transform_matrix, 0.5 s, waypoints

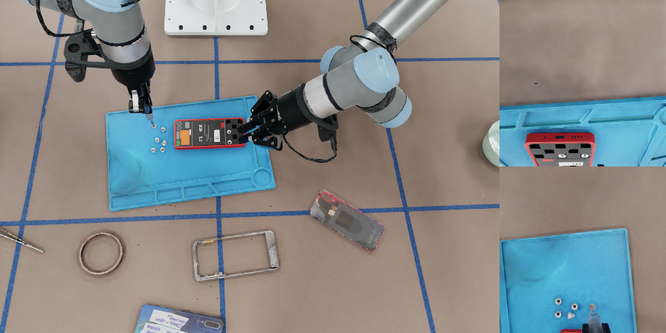R 395 -149 111, 0 0 -100, -100 0 0, 15. L 433 50 48, 0 -72 -69, 100 0 0, 22. Camera 847 -4 805, -41 7 -91, 6 100 5
right matrix: 0.001 -1.000 0.004 0.395 -1.000 -0.001 -0.004 -0.149 0.004 -0.004 -1.000 0.111; gripper: 0.015
left matrix: -0.005 1.000 0.000 0.433 0.694 0.004 -0.720 0.050 -0.720 -0.003 -0.694 0.048; gripper: 0.022

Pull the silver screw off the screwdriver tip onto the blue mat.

right matrix: 0.001 -1.000 0.002 0.395 -1.000 -0.001 -0.004 -0.150 0.004 -0.002 -1.000 0.111; gripper: 0.000
left matrix: -0.004 1.000 0.000 0.428 0.694 0.003 -0.720 0.004 -0.720 -0.003 -0.694 0.042
